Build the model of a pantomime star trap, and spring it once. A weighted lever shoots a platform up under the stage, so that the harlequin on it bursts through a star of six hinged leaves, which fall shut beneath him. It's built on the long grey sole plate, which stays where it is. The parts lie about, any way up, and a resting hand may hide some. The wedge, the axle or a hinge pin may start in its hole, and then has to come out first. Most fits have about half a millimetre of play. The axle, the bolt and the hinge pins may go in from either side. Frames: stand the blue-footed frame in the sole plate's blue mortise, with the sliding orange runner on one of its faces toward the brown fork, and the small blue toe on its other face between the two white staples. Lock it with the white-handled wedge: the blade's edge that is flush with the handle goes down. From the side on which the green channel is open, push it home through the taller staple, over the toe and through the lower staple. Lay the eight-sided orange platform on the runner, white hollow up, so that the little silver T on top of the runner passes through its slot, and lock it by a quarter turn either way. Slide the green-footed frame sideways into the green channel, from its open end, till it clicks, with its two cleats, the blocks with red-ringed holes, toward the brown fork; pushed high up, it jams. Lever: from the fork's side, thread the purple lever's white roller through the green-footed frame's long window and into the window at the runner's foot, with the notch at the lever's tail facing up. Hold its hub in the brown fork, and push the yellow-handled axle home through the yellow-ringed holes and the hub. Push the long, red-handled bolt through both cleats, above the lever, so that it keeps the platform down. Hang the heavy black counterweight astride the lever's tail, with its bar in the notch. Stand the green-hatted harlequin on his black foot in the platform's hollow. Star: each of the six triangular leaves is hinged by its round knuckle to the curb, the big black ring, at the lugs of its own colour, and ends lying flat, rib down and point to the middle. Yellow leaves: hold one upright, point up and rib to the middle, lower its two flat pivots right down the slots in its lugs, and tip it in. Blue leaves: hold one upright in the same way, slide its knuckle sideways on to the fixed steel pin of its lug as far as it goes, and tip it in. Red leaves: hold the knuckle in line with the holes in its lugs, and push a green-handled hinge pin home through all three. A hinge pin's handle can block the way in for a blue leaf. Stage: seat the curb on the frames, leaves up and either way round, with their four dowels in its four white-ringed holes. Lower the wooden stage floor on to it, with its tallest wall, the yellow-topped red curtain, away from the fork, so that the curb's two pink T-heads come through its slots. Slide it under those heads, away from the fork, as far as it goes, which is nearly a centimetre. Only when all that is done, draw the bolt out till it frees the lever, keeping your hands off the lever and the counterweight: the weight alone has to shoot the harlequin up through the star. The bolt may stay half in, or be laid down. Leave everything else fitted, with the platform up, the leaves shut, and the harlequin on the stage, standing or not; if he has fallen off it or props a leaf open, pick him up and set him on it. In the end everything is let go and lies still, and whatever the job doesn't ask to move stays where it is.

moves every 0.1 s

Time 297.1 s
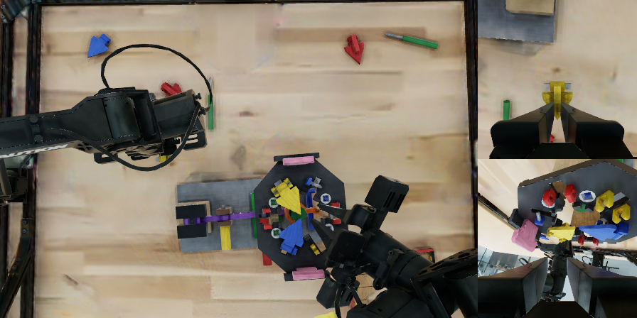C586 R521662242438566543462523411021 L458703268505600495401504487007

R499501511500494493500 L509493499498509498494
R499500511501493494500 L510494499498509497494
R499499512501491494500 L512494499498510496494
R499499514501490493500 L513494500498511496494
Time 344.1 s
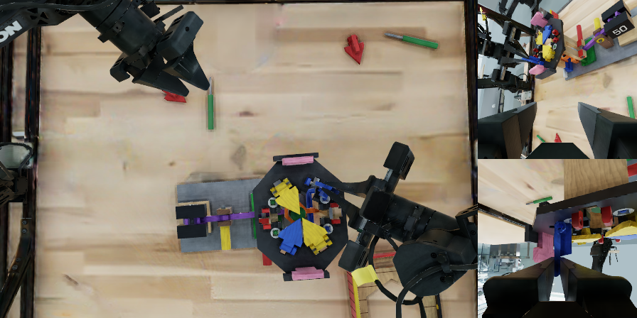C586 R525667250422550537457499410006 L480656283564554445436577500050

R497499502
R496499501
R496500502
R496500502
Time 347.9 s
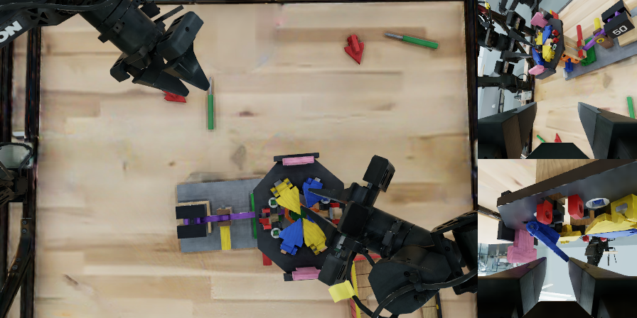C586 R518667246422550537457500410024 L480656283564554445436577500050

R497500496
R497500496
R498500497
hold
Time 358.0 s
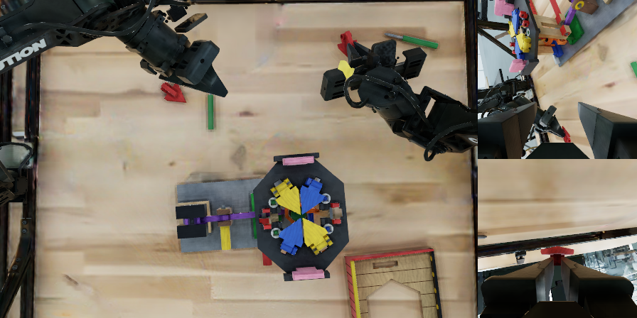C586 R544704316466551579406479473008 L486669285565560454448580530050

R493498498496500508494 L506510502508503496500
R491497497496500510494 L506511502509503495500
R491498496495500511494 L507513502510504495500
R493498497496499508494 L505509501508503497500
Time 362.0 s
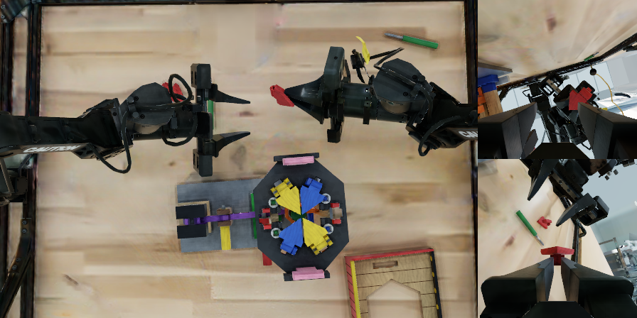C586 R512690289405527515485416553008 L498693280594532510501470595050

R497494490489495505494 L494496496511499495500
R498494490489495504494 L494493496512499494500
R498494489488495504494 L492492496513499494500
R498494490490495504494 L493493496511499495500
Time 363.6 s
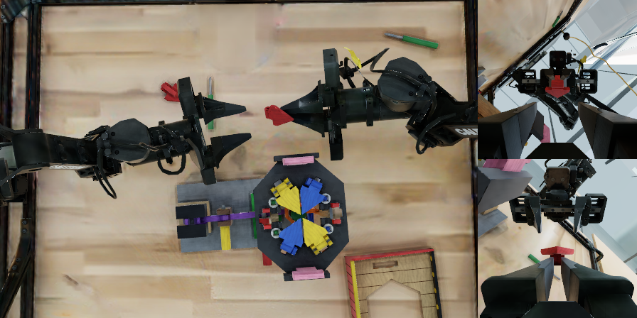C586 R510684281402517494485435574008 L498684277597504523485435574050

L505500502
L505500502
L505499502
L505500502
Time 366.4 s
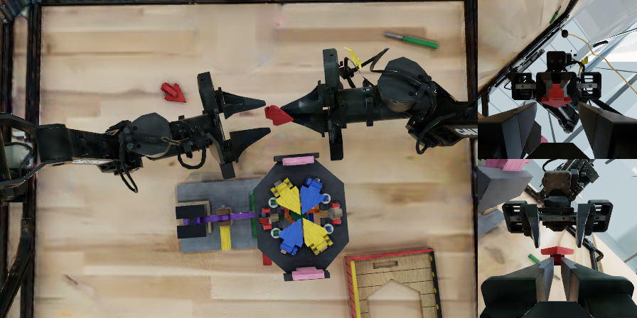C586 R510684281402517494485435574008 L506684279597501523484434573050

L505500501
L505500501
L503501500
L504501501
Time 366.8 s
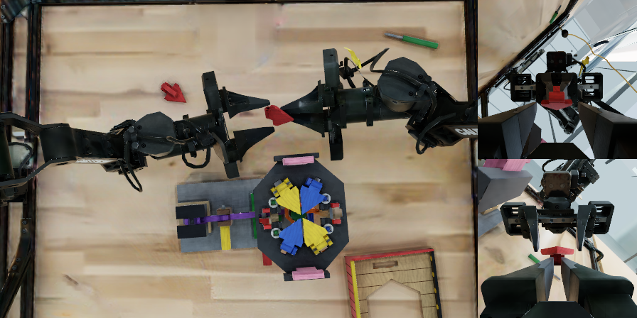C586 R510684281402517494485435574008 L508684280597501523484434573050

L505500500
L505499501
L504500501
hold
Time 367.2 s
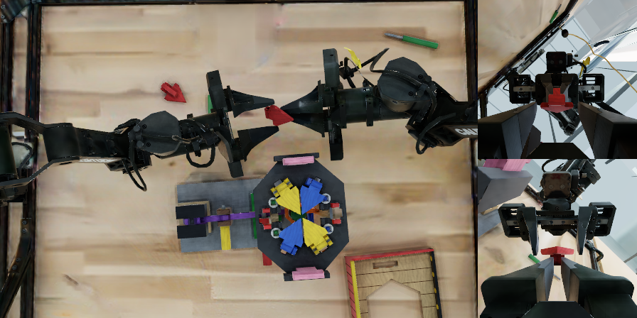C586 R510684281402517494485435574008 L509684280597501523484434573050

hold
L499500500500500500460
L499500500500500500460
L500501500500500500463
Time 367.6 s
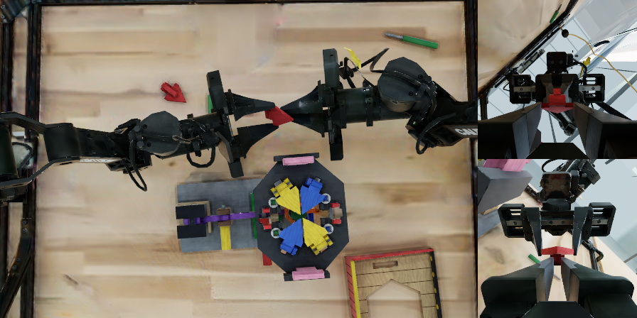C586 R510684280402517494485435574008 L509684280597501523484434573037

L500500499500500500464
L500500500500500500464
L500500500500500500464
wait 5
R500500500500500500514
R500500499500500500513
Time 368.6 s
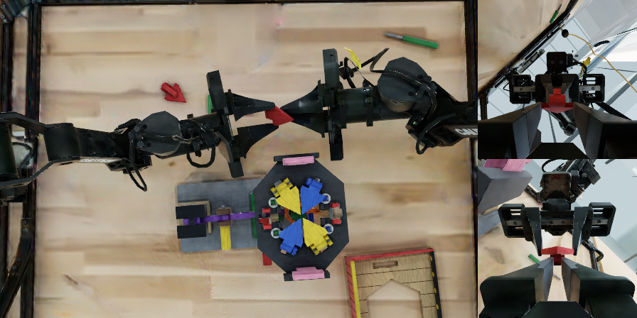C586 R510685280402517494485435574013 L509684280597501523484434573037

R500500500500500500511
hold
hold
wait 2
R505497500
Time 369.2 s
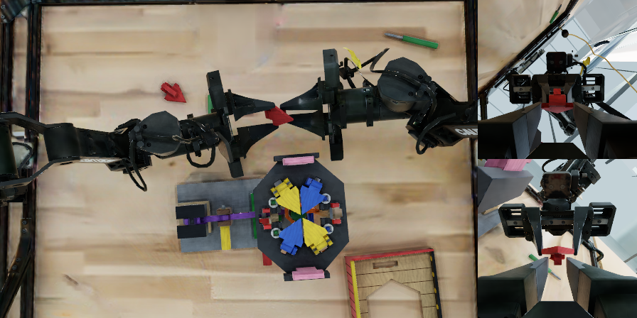C586 R510684280402517494485435575020 L509684280597501523484434573037

R509493501
R514490502
R516488501
R512492500
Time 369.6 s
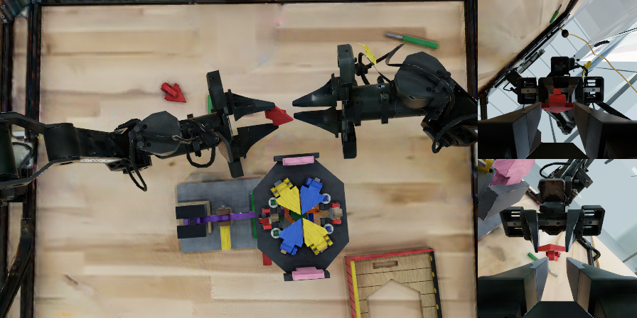C586 R515681281402517495485435575020 L509684280597501523484434573037

R507495500
R504497500
R504497500
R504497500
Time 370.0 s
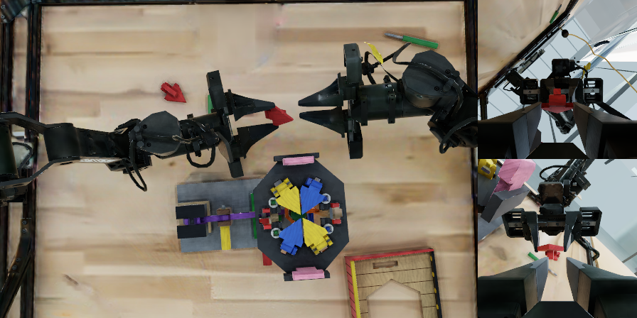C586 R517680281402517494485435575020 L509684280597501523484434573037

R504497500
R504497500
R505497500
R504497500
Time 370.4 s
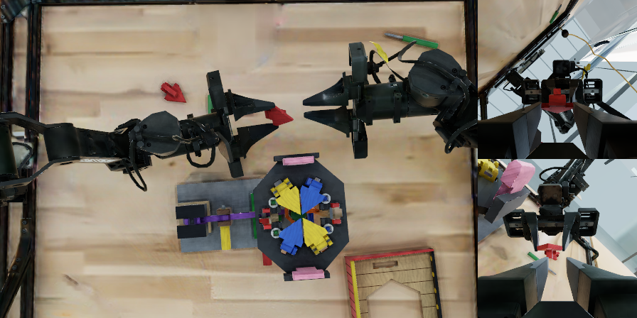C586 R519679281402517495485435575020 L509684280597501523484434573037

R502499500
R500499500
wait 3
L492500498
L484501496
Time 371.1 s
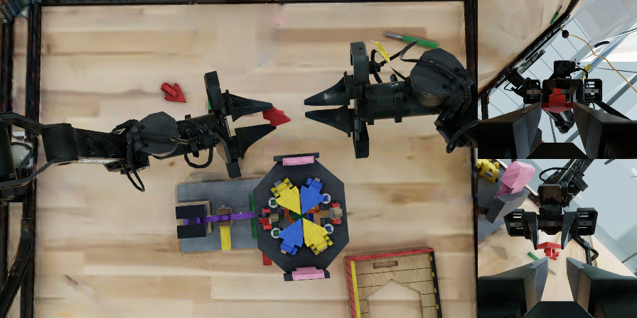C586 R519678281402516494485435575020 L507685279597502523484434573037

L476497491498501500490
L471491487496501499490
L489474479490503497490
L509461475484504496490
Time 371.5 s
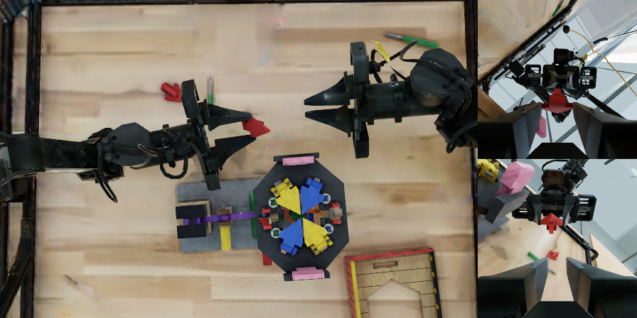C586 R519678281402516494485435575020 L501678273598501520484441579037

L521452473483504497490
L521453475483504498490
L519454473483503500490
L516457470482503502490
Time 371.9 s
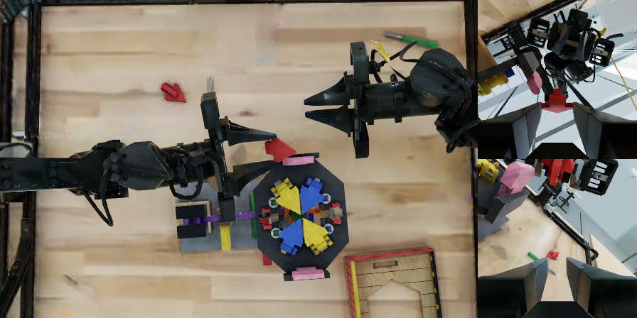C586 R519678281402516494485435575020 L509662264599503515487459590037

L511465467482503505490
L507474468482503508490
L503487469483502511490
L500493470485501513490
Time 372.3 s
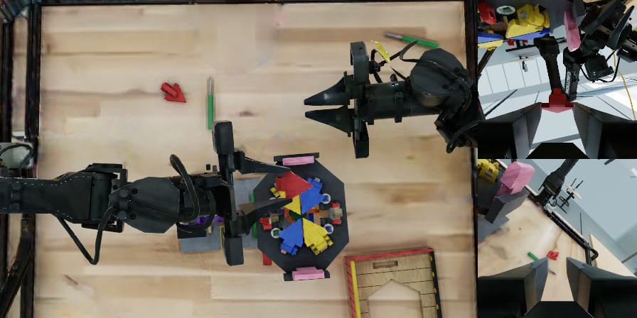C586 R519678281402516494485435575020 L512651251598517510493481598037

L496504471486500514490
L494510471487499515490
L494521479491499511490
L496526486495500507490
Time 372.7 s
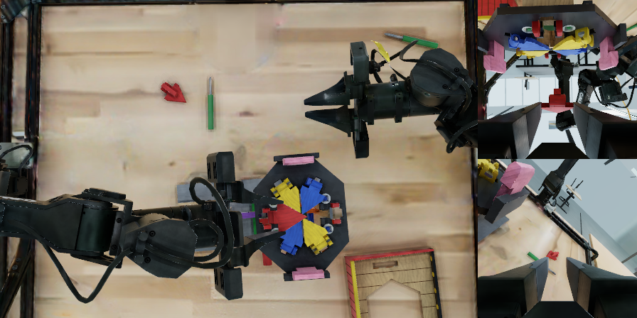C586 R519678281402516494485435575020 L510656239592538507494497600037

L498527493497499505490
L498520493497499503490
L498511496
L499510499
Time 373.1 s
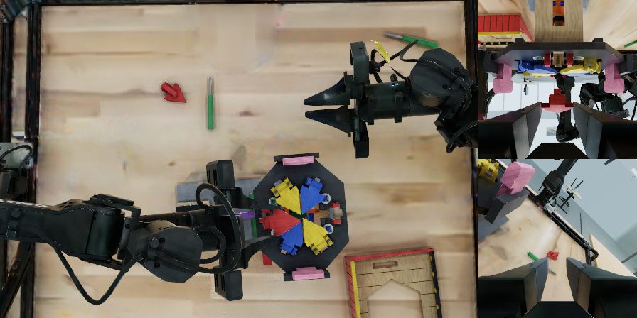C586 R519678281402516494485435575020 L509664237591541506493500600037

L500509500
L500511500
L499509500
L499507500
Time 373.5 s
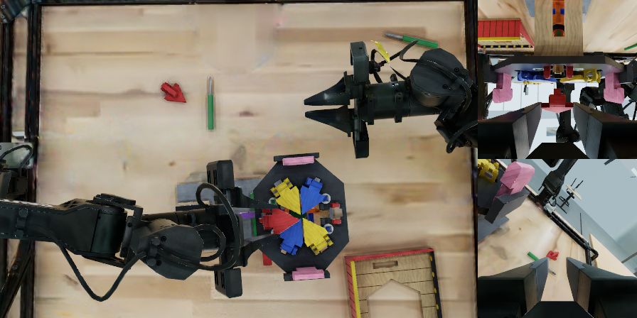C586 R519678281402516494485435575020 L508667237591541507493500600037

L500506500
L500505500
L500506500
L499506500
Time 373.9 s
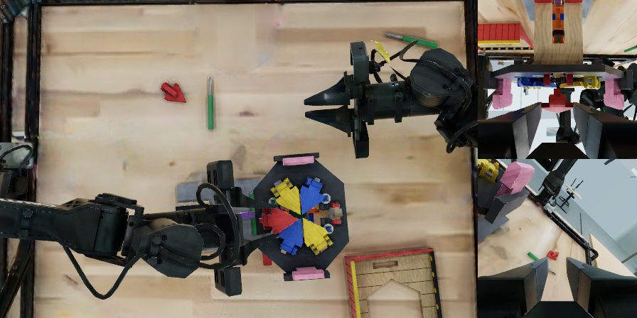C586 R519678281402516494485435575020 L508669237591541507493500600037

L500504500
L500502500
hold
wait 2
L500500501500500498490
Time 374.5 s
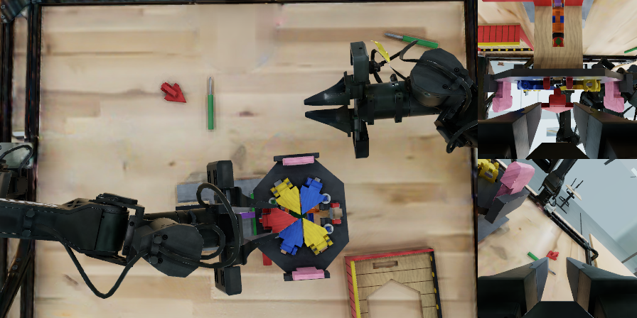C586 R519678281402516494485435575020 L508670237591541507493500600037

L500499501500500496490
L500501501500500497490
L500503501
L500504500
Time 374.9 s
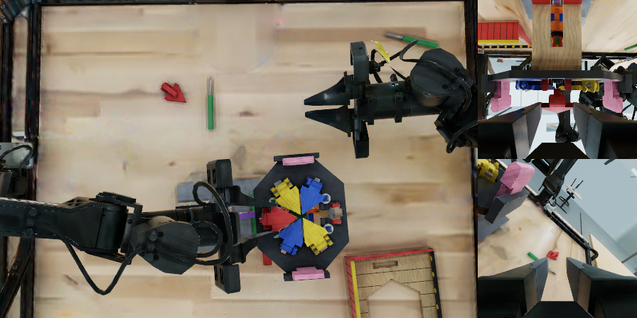C586 R519678281402516494485435575020 L508670238592538507493500600037

L500505500
L500505500
L500504500
L500505500
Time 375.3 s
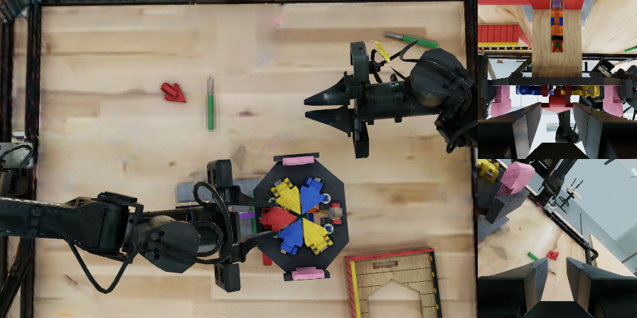C586 R519678281402516494485435575020 L508672238592538507493500600037

L500504500
L500504500
L500505500
L500505500
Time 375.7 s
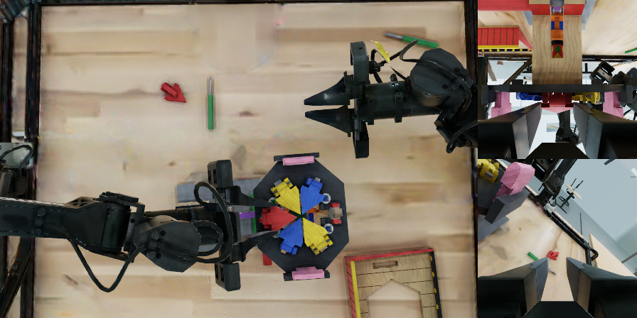C586 R519678281402516494485435575020 L508674238592538507493500600037

L500504500
L500502500
hold
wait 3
L500500500500500499514
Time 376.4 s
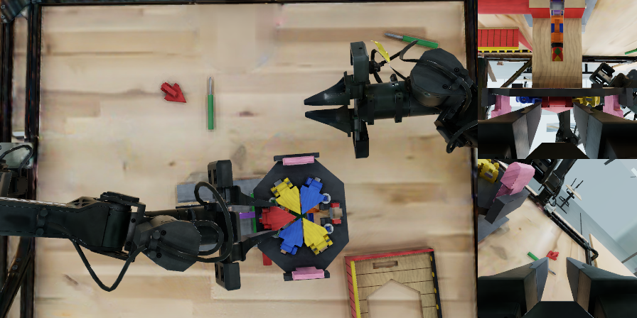C586 R519678281402516494485435575020 L508675238592538507493500600038

L500500500500500499508
L500501500500500500506
hold
hold
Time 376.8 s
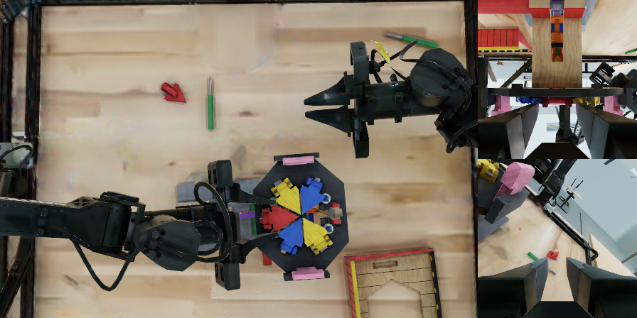C586 R519678281402516494485435575020 L508675238593537507493500600045

hold
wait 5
R512498501
R533495503
R538495503
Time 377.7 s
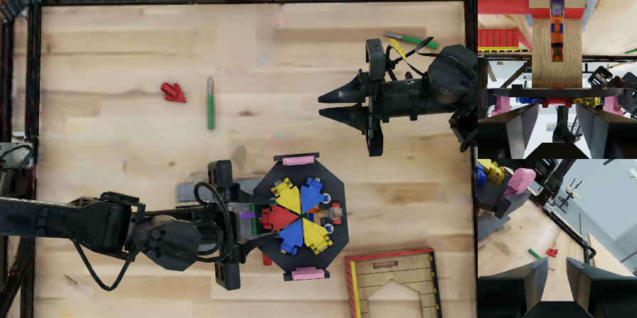C586 R527677282401516495485435575020 L508675238593537507493500600045

R522498501
R505500499
hold
hold
